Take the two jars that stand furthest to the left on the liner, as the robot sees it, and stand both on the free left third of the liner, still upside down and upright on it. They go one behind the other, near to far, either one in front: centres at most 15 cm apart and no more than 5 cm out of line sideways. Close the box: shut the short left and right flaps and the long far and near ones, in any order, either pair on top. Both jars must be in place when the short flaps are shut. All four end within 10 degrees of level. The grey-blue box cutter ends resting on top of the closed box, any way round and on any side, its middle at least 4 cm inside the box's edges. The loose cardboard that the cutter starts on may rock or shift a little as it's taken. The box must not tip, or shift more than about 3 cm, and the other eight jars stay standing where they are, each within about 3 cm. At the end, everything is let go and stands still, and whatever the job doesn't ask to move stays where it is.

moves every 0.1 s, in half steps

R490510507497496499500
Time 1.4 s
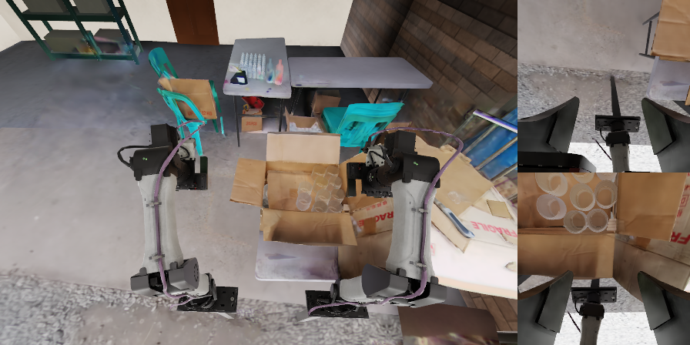C551 R581643342503588548600500495087 L441641347500587550600500500087

R479520516493494499500
R457538529488488499500
R442556544483484498500
R428572556478480498500
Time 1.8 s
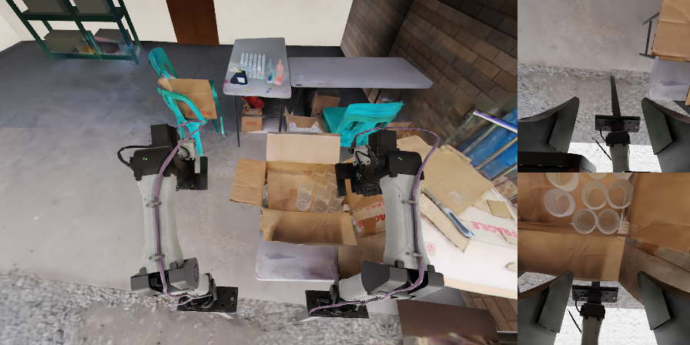C551 R573649346498591542600500504087 L441641347500587550600500500087

R419580565476478497500
R415586570475478495500
R413586571475478495500
R417586566479480495495
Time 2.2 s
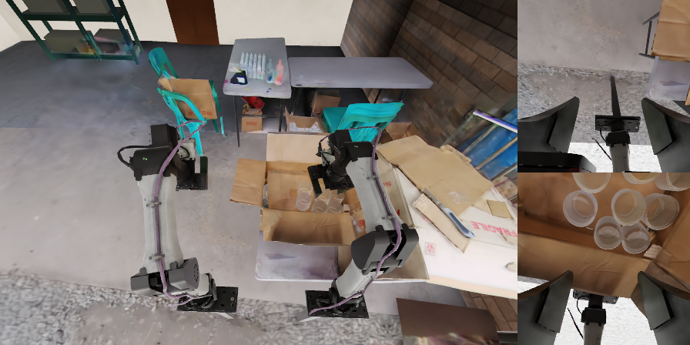C551 R558665356494597525598501520086 L441641347500587550600500500087

R422580566484482495495
R438574555494488497500
R452572546499494498500
R471556531
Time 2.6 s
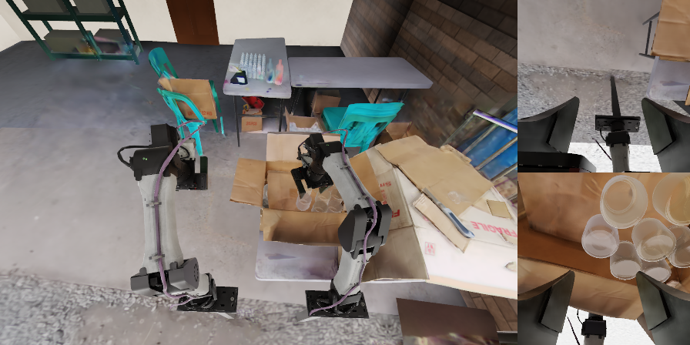C551 R548678364493598518596501528083 L441641347500587550600500500087

R481552519
R487536514
R491524509
R495516503
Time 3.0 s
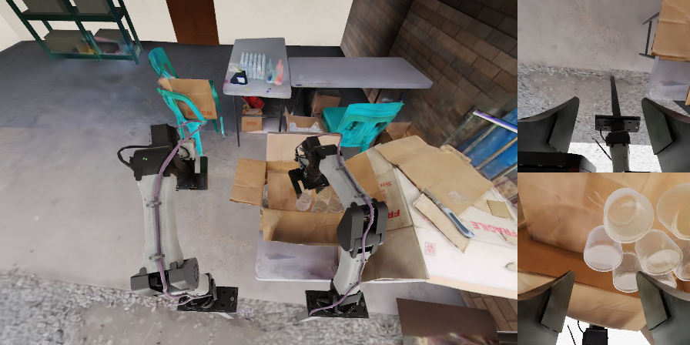C551 R547682366493598520596501527083 L441641347500587550600500500087

R497512499
R498512496
R497512495495502496500
R497512495495502496500
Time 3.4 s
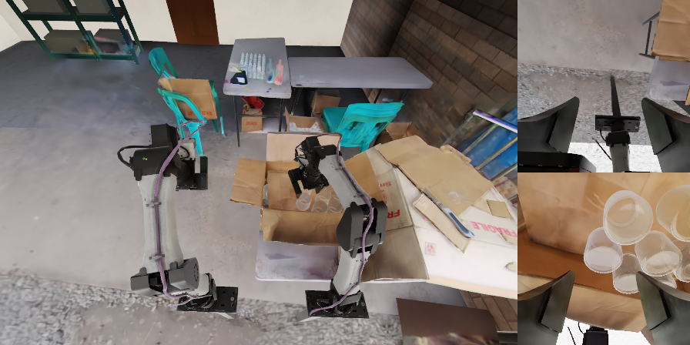C551 R547682366493598521596501527083 L441641347500587550600500500087

R499510494
R500506496
R503502496
hold
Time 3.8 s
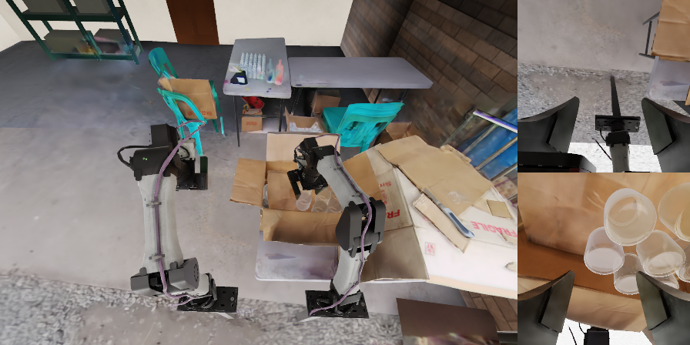C551 R546683366495598519596500526083 L441641347500587550600500500087

hold
R499514498496504500500
R497526499493510499500
R497542499493510499500
R498550501495508498500
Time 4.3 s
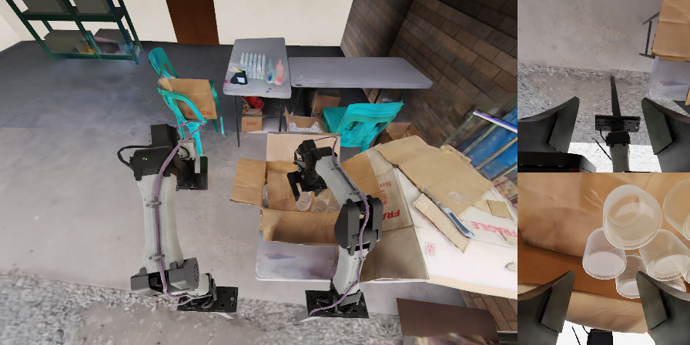C551 R546688365496599515597500523083 L441641347500587550600500500087

R497548504
R496540509
R496528514
R494518514505500502500
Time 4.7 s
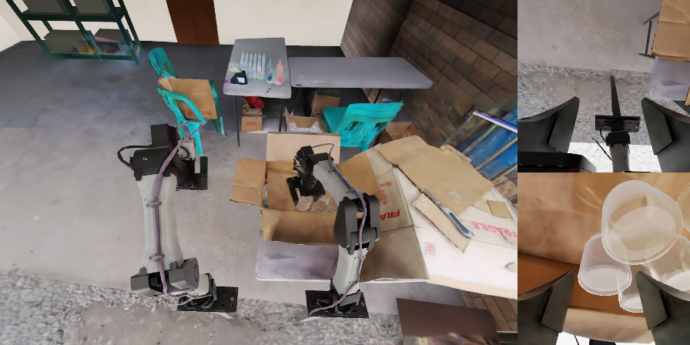C551 R546694364497599513598500521083 L441641347500587550600500500087

R496508514505500502460
R497504511505498502460
R497502506504498503472
R497500506503498501482
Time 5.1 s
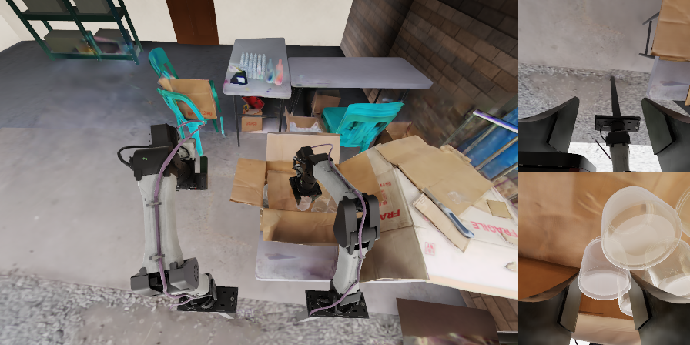C551 R546695365497599514598500521057 L441641347500587550600500500087

R497500506503498501482
R497500506503498501482
R494486505
R489472506
R477456508
R462442509
R440448507
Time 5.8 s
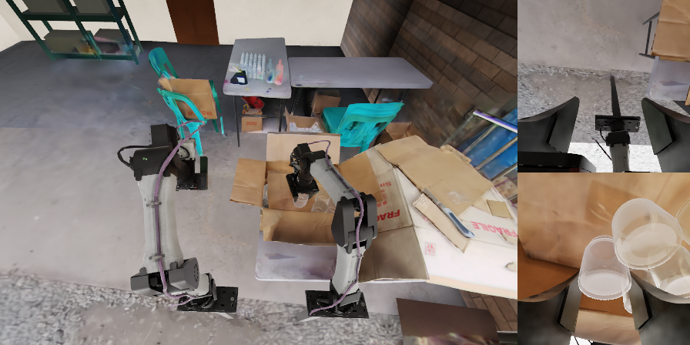C551 R542691368496598518597500523057 L441641347500587550600500500087

R427464498
R425486490495504498490
R429500490493506499490
R450502490495508498490
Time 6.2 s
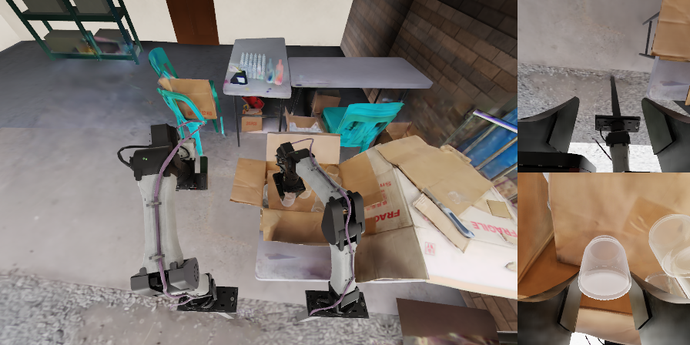C551 R528692368495598517597501525057 L441641347500587550600500500087

R466498495497508499490
R487490498499508498490
R496482502502508499490
R502478504502506499490
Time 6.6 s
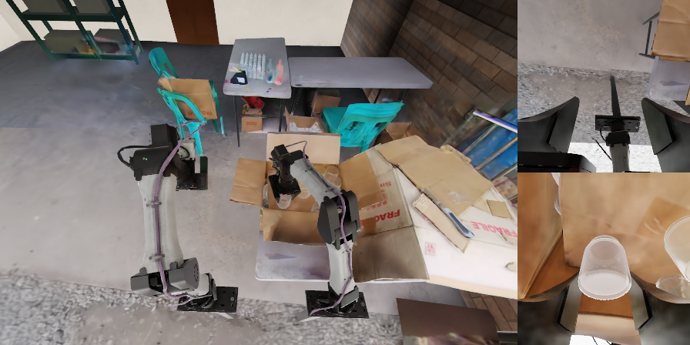C551 R525694367496599515597501523057 L441641347500587550600500500087

R502478504
R502478504
R502478504
R504482500
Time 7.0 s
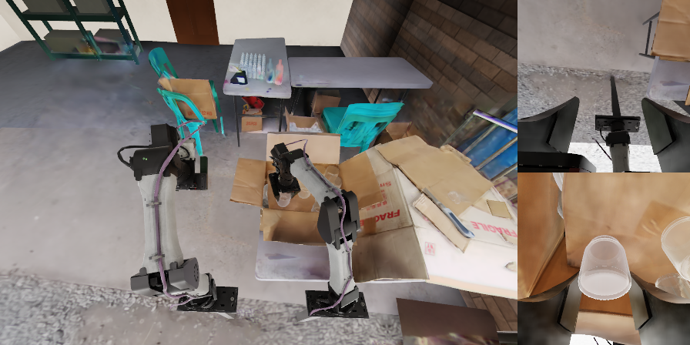C551 R524692368495598517598501522057 L441641347500587550600500500087

R504492495
R505498493
R504500495
hold
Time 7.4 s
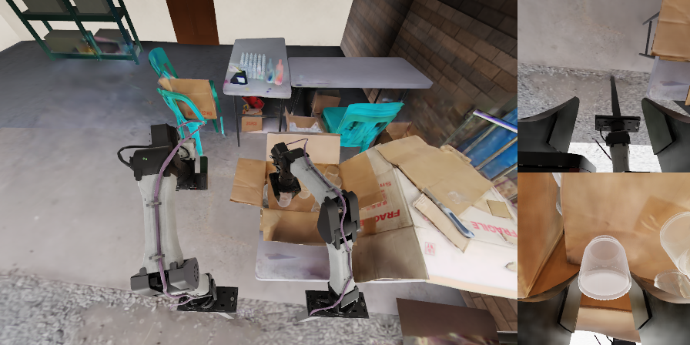C551 R525691367496599516598500522057 L441641347500587550600500500087

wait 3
R501506502
R501510502
R501516502
R501522502
R501528502
R502532499
R499526503
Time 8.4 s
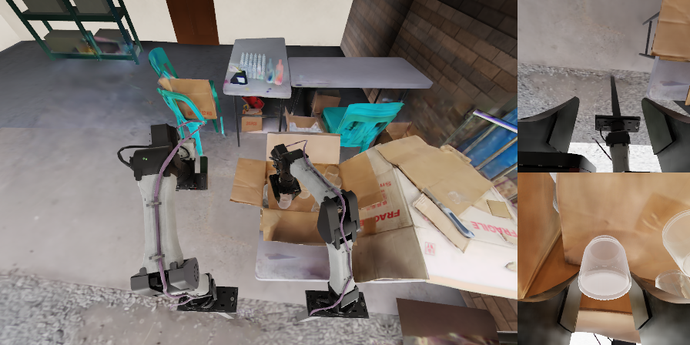C551 R525693367497599514598500522057 L441641347500587550600500500087

R498518505
R498514505503500501520
R500514504503500501520
R500514504503500501516
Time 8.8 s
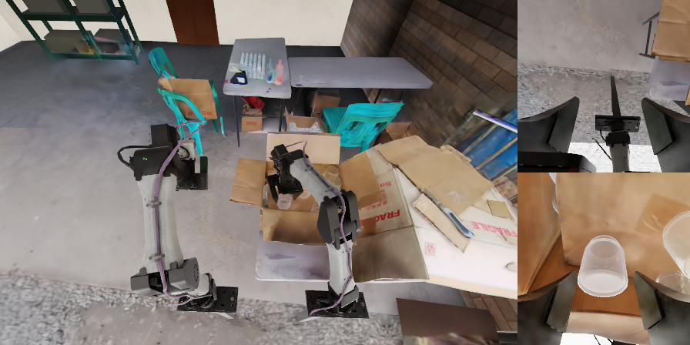C551 R525694367497599515598500522076 L441641347500587550600500500087

R500514504
R499512503
R499506503
R499484503
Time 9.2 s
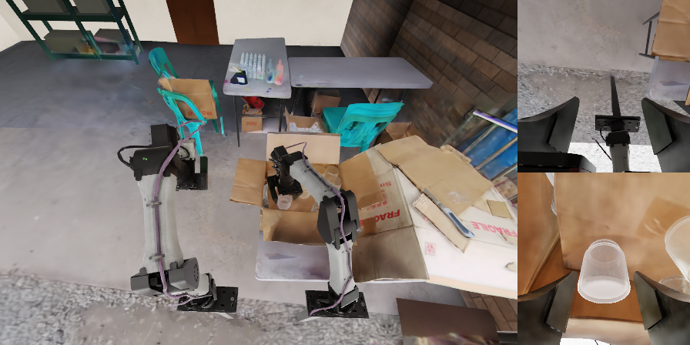C551 R525696367497599515598500522076 L441641347500587550600500500087

R500464500
R500434500
R501408502
R529412507
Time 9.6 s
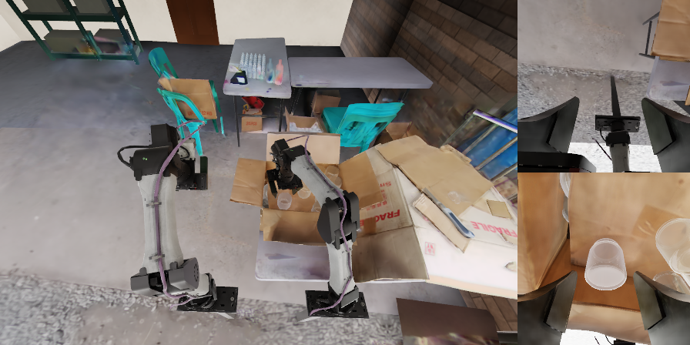C551 R524686371494597521598501522076 L441641347500587550600500500087

R559436510491500496500
R595476518486488494505
R622498531486478496505
R602508521491454500505
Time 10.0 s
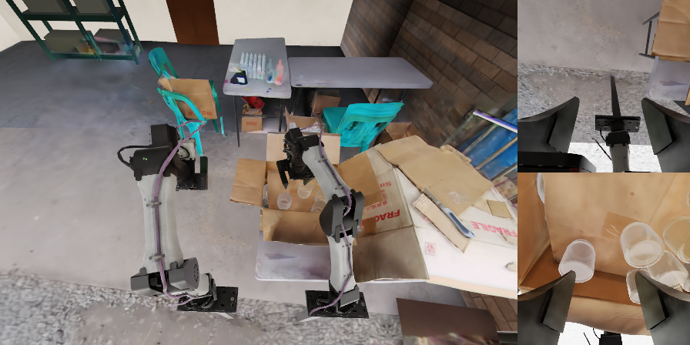C551 R538681378497598521597498523081 L441641347500587550600500500087

R566504513497432506500
R525500505502416512500
R503504501504408516500
R499504498505406518500
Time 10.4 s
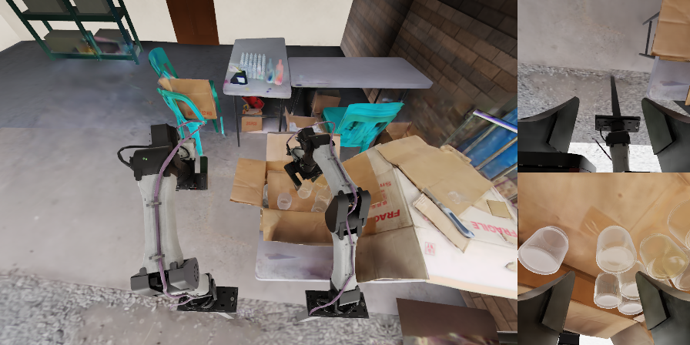C551 R546683379489598516584501554082 L441641347500587550600500500087

R500496504510408519500
R503490510516410521500
R500488509516410521500
R496486505516416521500
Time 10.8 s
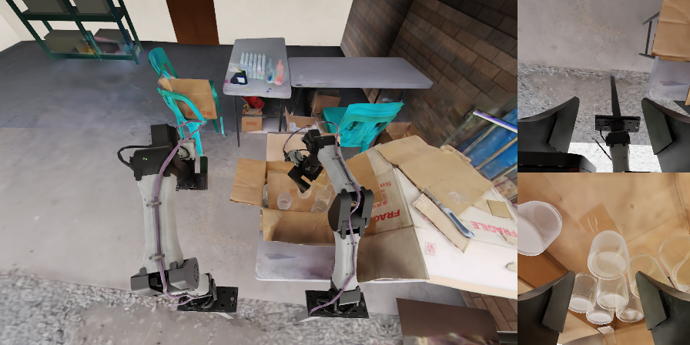C551 R549685381477596513557503582082 L441641347500587550600500500087

R493486504513422520500
R491486500512438519500
R489488497507450517500
R488488490503466514500
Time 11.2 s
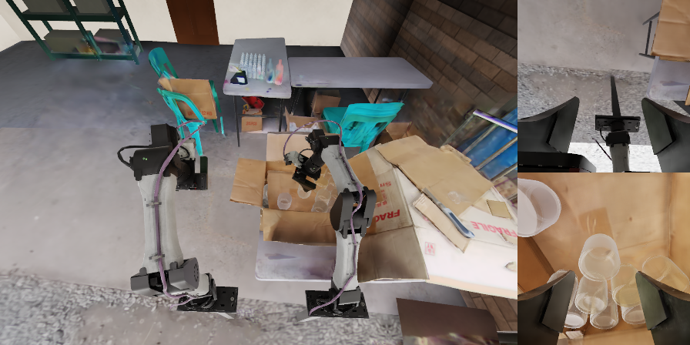C551 R549685383470595512532499595082 L441641347500587550600500500087

R486488487498478513500
R488488486497486511500
R488488486495490512500
R489488488495494512500
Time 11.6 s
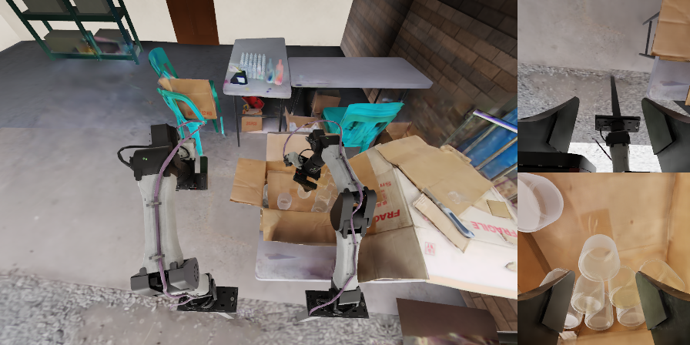C551 R549685383468594511526498596082 L441641347500587550600500500087

R489488488495494512500
R492492489496496509500
R493498490496498505500
R495502494
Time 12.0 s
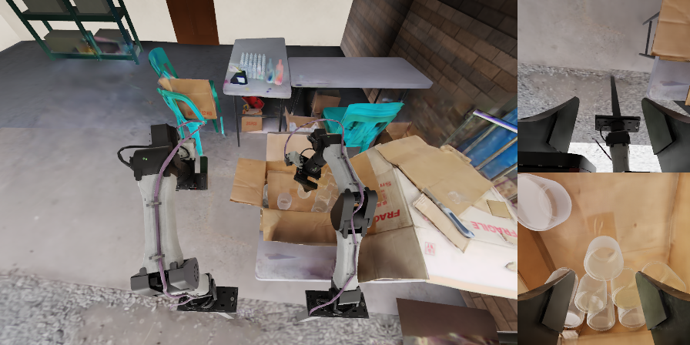C551 R548683381464593508525501597082 L441641347500587550600500500087

R496502497
hold
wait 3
R504516507
R507532514
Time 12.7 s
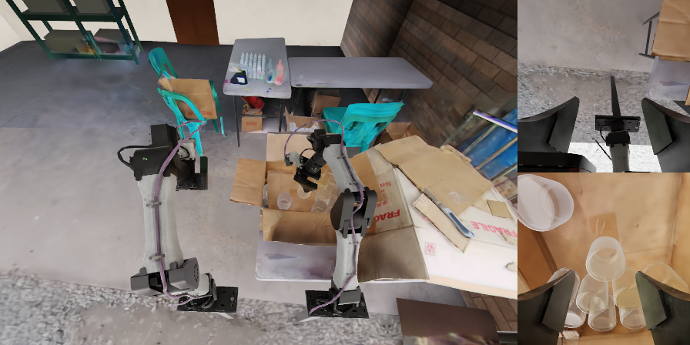C551 R548684381464593507525502597082 L441641347500587550600500500087

R507548512
R507564512
R506562508
R505548509507500501500
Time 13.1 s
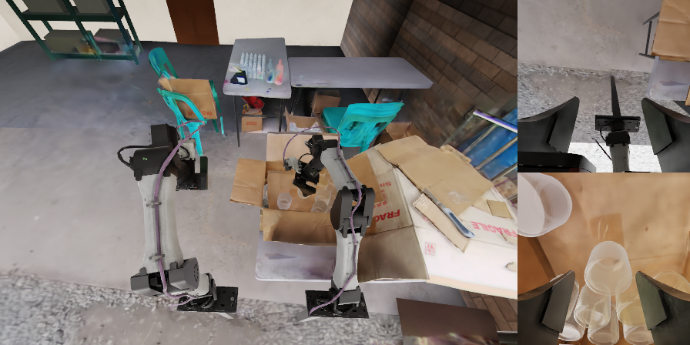C551 R548692380464593504525506597082 L441641347500587550600500500087

R505530509510500502500
R505516506512500501500
R506496511514500502500
R504486512514500502500
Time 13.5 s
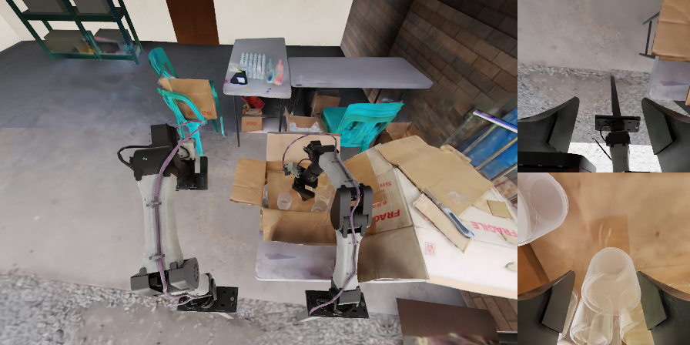C551 R548698379464593502524507597082 L441641347500587550600500500087

R504476512514500502500
R505476509514500502500
R505476509512500501500
R504476507512500501500
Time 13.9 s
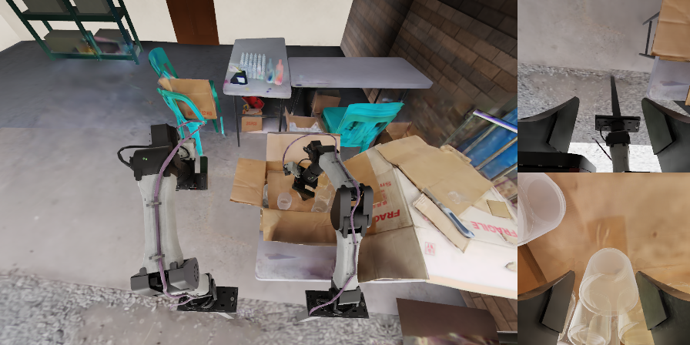C551 R548698380464593504524506597082 L441641347500587550600500500087

R504476507512500501500
R503482505509500500500
R502492504
hold
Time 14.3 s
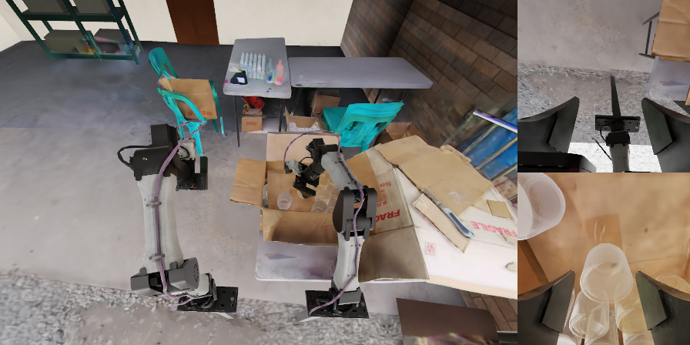C551 R549695381464593508524501597082 L441641347500587550600500500087

R502508499
R501506497
R501506497
R502506499
R502504499
R500504500
R500504500
hold
R500504500
R500504500498500501460
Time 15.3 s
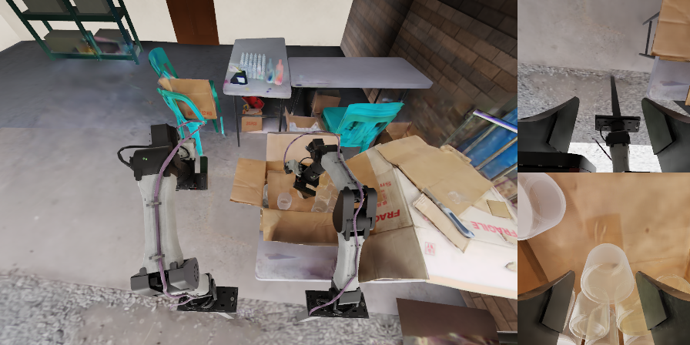C551 R549695380464593508524501597074 L441641347500587550600500500087

R500504500498500501460
R501504502498500501472
R500504500498500501482
R500504500498500501482
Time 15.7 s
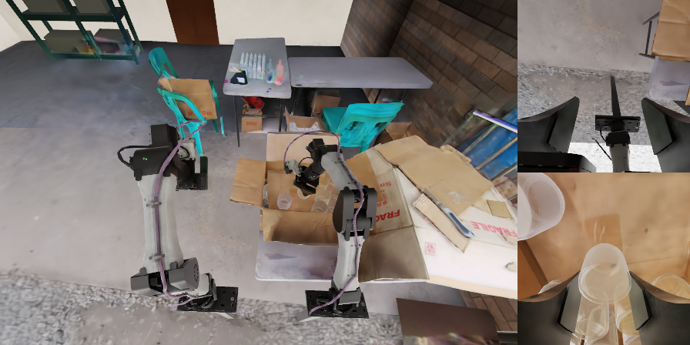C551 R549695381464593508524501597057 L441641347500587550600500500087

R500504500498500501482
R496486502
R492470502
R482456505498512501490
R472450503498524501490
R461464498496544500490
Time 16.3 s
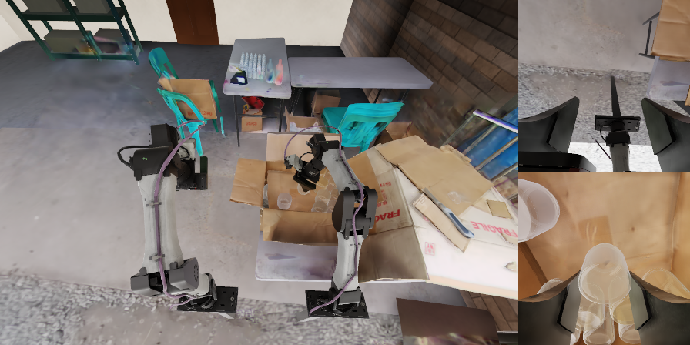C551 R548690383464592512530499595057 L441641347500587550600500500087

R452478498493562499490
R441484504495574498490
R441484513501582497490
R448484521503588496490
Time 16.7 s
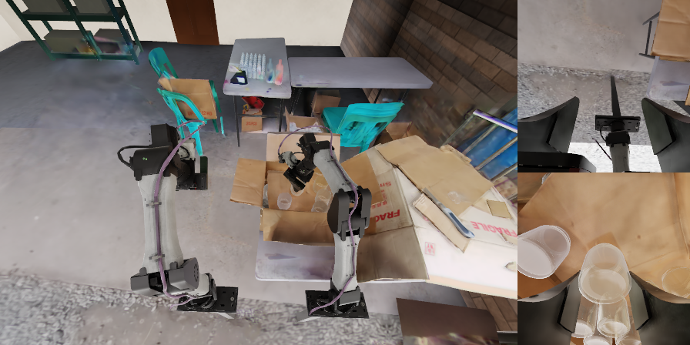C551 R539690383469594517558505581057 L441641347500587550600500500087

R451482523505590497490
R447482528509582495490
R441488533510574497490
R442494535512554496490
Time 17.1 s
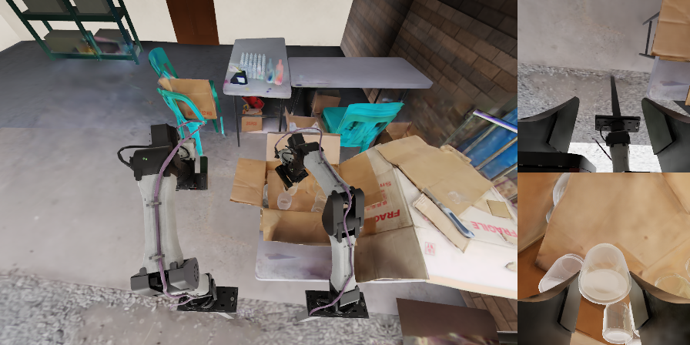C551 R531690383478594524582504557057 L441641347500587550600500500087

R448502539512536498490
R468504533512522496490
R483498527510516497490
R491488525512510498490
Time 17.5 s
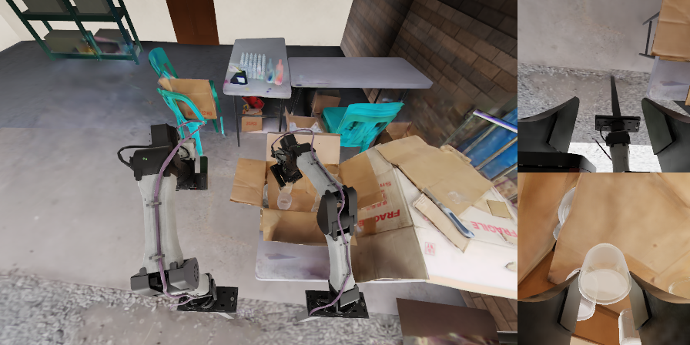C551 R527693385481595526587504549057 L441641347500587550600500500087

R491482525512508498490
R491484523512506498490
R491484523512506498490
R491488518510504497490
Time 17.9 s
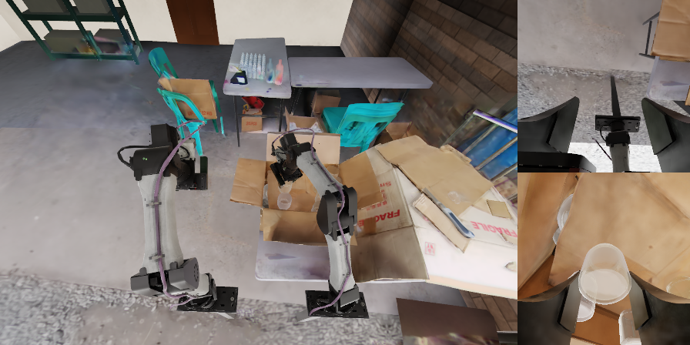C551 R527691387482594529588502547057 L441641347500587550600500500087

R492492511508502498490
R493494508
hold
hold
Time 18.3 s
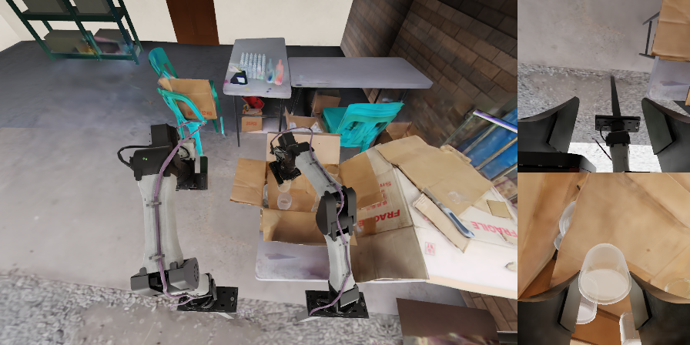C551 R526691388483593532589500546057 L441641347500587550600500500087

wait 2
R502508499
R502514499
R501520497
R503528494
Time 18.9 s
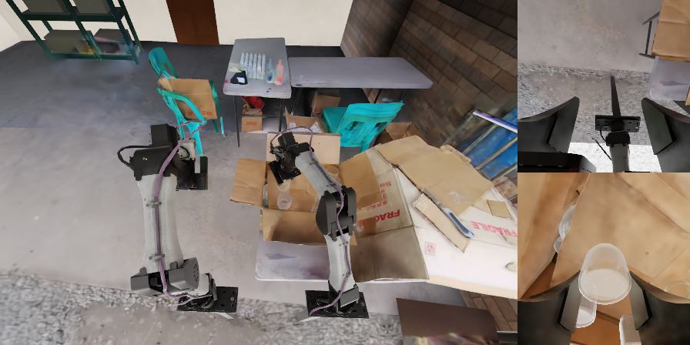C551 R525691389483593533589500546057 L441641347500587550600500500087

R503530489
R504528491
R503518492
R503514492
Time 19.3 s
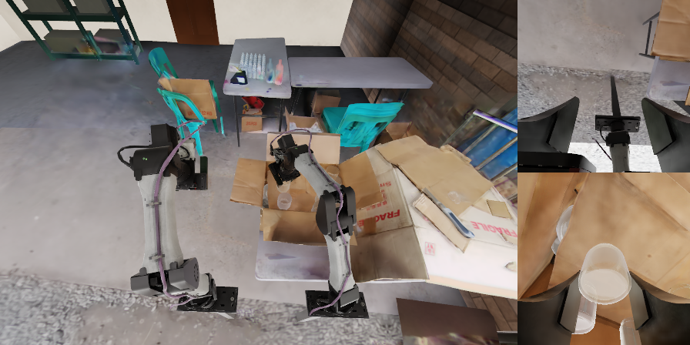C551 R525694389483593533589500546057 L441641347500587550600500500087

R503514489496500500520
R505514488496500500520
R504514486495500498517
R506514486495500498500
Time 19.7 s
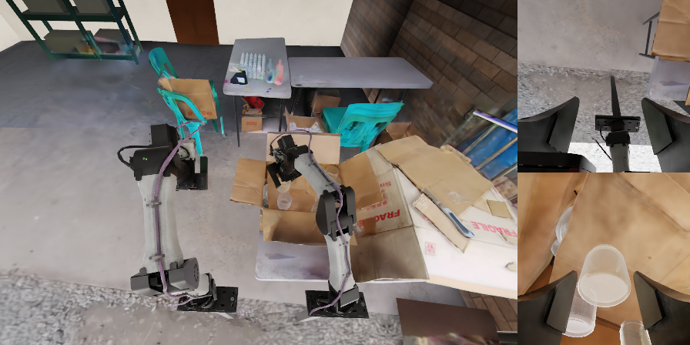C551 R525695389483593533589500546076 L441641347500587550600500500087

R504508486
R503502492
R501494497
R501472497
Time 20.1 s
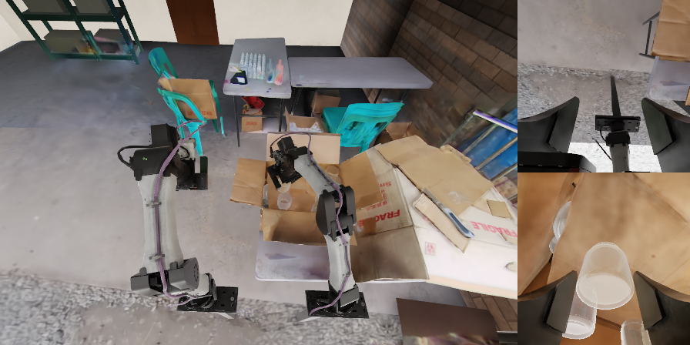C551 R526696388483594531589500546076 L441641347500587550600500500087

R501454497
R502422499
R502396499
R534398482499508507495
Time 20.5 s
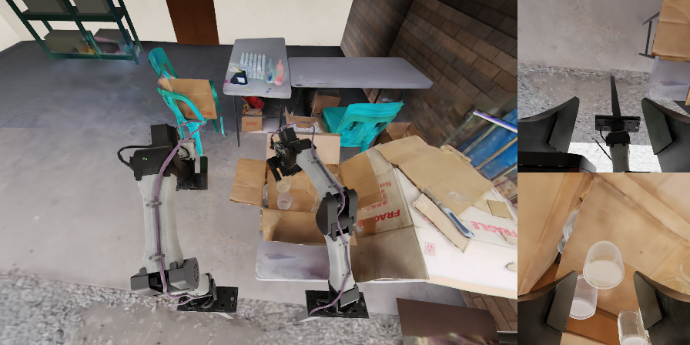C551 R525682391481590539589499546075 L441641347500587550600500500087

R569428459489516510495
R611452435482524518487
R643432432487532527490
R648412434498536535486 L508510511498502492492
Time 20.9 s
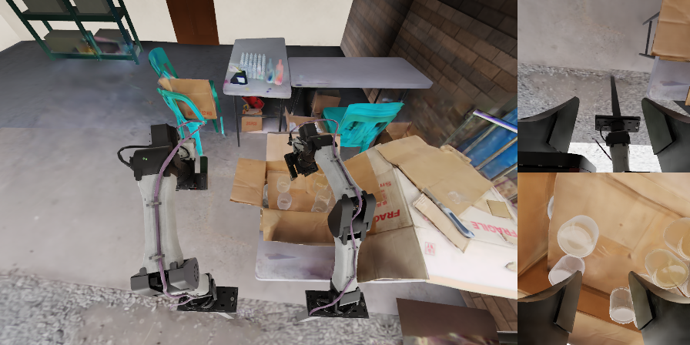C551 R543675385481591537594507532061 L441641347500587550600500500086

R634402437504534538491 L517520523495502482492
R620412435503530541486 L535542545492506463477
R611424437502528542491 L550560566490508447482
R613434436499526541485 L563574586488508430468
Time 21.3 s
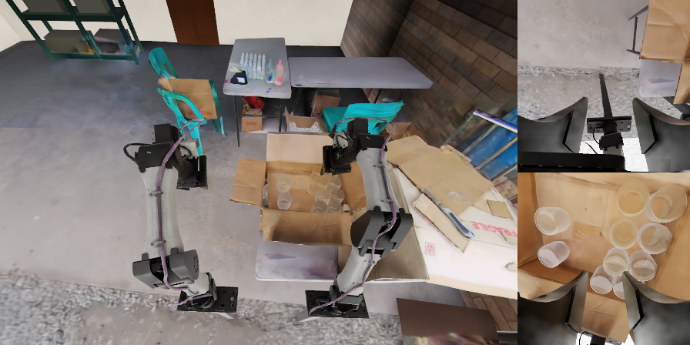C551 R568661378476585547597521511044 L445647353515588545599485498058

R614436433499524541490 L573578597487508419478
R617438439505518536484 L582578604488510412465
R617434448513512529489 L586574604488510409477
R621456459516502521481 L584582596490508413473
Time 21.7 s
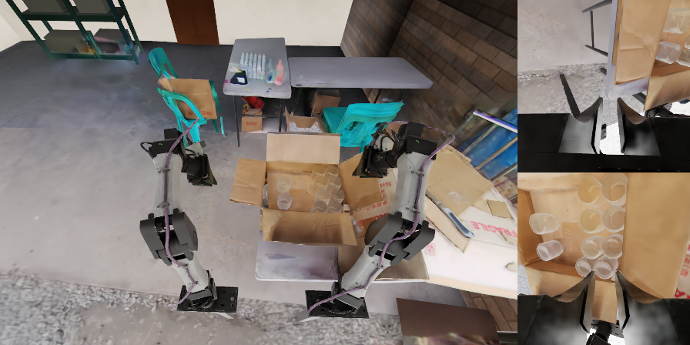C551 R593652370476580556594533494024 L455663368549580534586449498016

R624482469516496514487 L578592588491508414486
R627516479514490509485 L557598561496504437488
R628536481513486507492 L537598541502502456500
R582564489501484511491 L523574522506500472500
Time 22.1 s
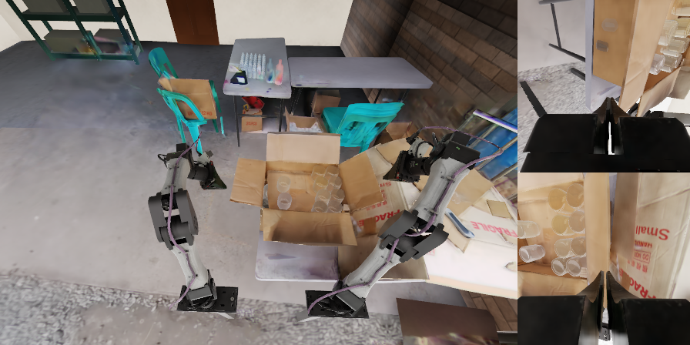C551 R618654367478576561594534493002 L462682375568567528570428502000

R539590493490484519500 L513550520509500482500
R498588496484484522500 L509526518508500485500
R481578499483486524500 L508514511504500486500
R478552498488490520500 L509506504501500488500
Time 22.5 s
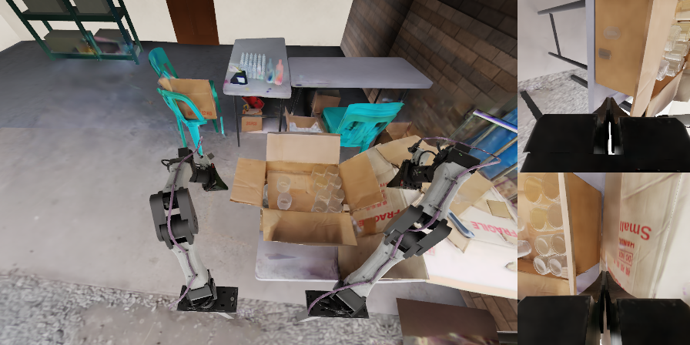C551 R624665366473578556593537493000 L462686378570564532568427497000

R478530496493492517500 L509506500496500488500
R478518496496492514500 L509506495493500488500
R478514496496492514500 L510506493493500488500
R478514498496492514500 L508506494494500489500
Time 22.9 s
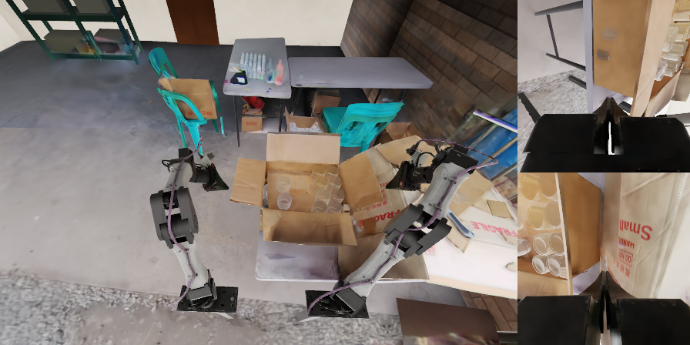C551 R624667366472579555592538493000 L463687378572562532566425498000

R478512498496492514500 L504504495496500493500
R481510499498494513500
R487502500500496509500
R492492502
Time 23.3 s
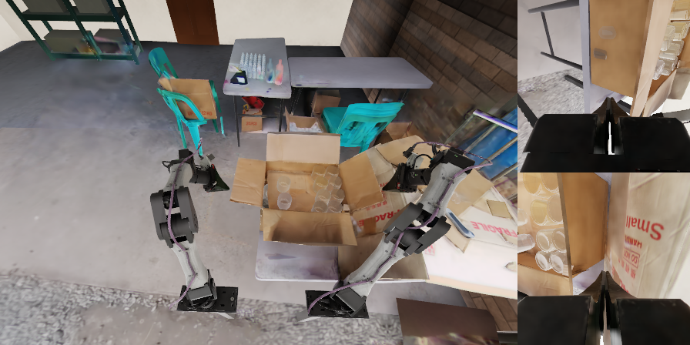C551 R621669365466578552590543494000 L463687378573561531564423499000

R496492502
R499494503
hold
hold
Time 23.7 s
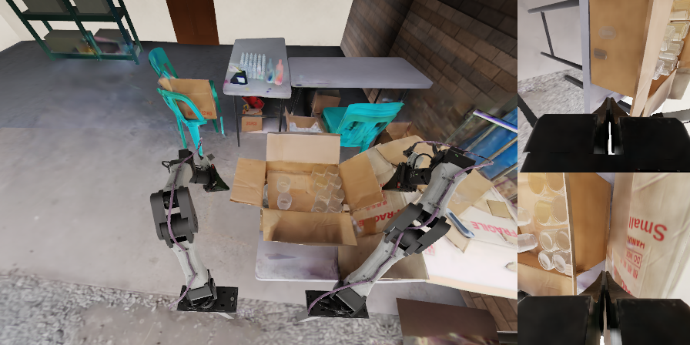C551 R621668366465578553590544495000 L463687378573561531564423499000

hold
R488510502 L517502498
R471520504 L537504497
R444526505 L564502493
R429508510507502492500 L586492496
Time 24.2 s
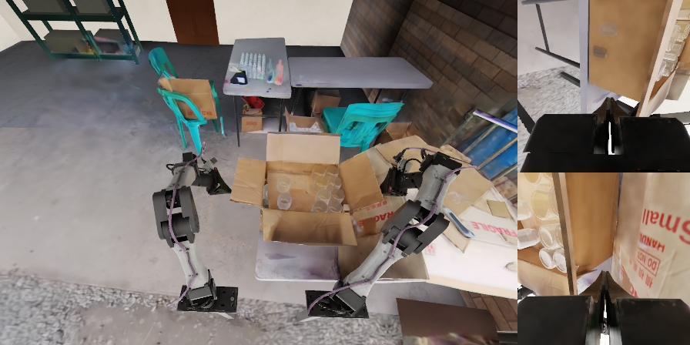C551 R613676364459578546587549494000 L468691376575561528562422503000

R421458517513504486500 L586446500509500504500
R423424520516508483500 L570400508514498506500
R418420520514510484500 L556368511517494507500
R411436511508512489500 L557354509515494508500
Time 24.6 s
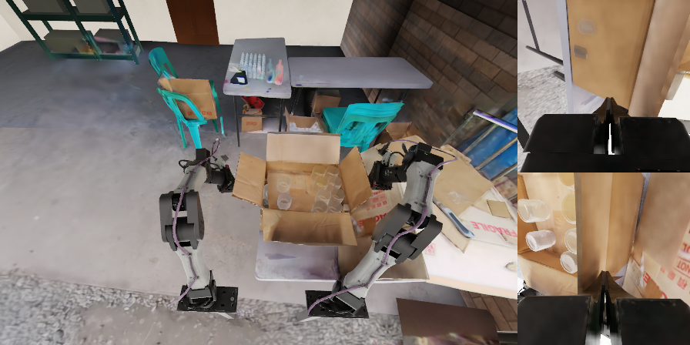C551 R597668367460577549589546500000 L480683376575560528562422501000

R404466507503512492500 L572360500513496507500
R404488510503514492500 L585374489505496506500
R406516511503514492500 L598402480503496505500
R413530514507516492500 L604420479501494506500
